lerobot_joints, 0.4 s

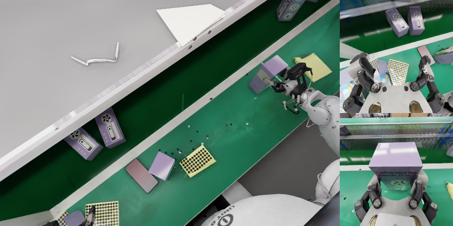R joints -126 -57 130 -95 -49 -28 0, 330 -570 141, 96 -2 -28, -2 -100 2, 82. L joints 110 -81 -122 -132 51 -29 -60, 355 345 205, 79 -22 -57, -25 -97 3, 120. Camera 254 38 919, 25 -19 -95, -61 -80 0
{"right_j1.pos": -125.7, "right_j2.pos": -57.1, "right_j3.pos": 130.0, "right_j4.pos": -94.7, "right_j5.pos": -49.1, "right_j6.pos": -27.8, "right_j7.pos": -0.1, "right_grip.pos": 68, "left_j1.pos": 110.0, "left_j2.pos": -80.8, "left_j3.pos": -122.2, "left_j4.pos": -132.5, "left_j5.pos": 51.1, "left_j6.pos": -29.0, "left_j7.pos": -59.5, "left_grip.pos": 100}

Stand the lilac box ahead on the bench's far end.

{"right_j1.pos": -125.3, "right_j2.pos": -57.6, "right_j3.pos": 130.2, "right_j4.pos": -94.9, "right_j5.pos": -49.2, "right_j6.pos": -28.2, "right_j7.pos": -0.1, "right_grip.pos": 35, "left_j1.pos": 110.0, "left_j2.pos": -80.8, "left_j3.pos": -122.2, "left_j4.pos": -132.5, "left_j5.pos": 51.1, "left_j6.pos": -29.0, "left_j7.pos": -59.5, "left_grip.pos": 100}
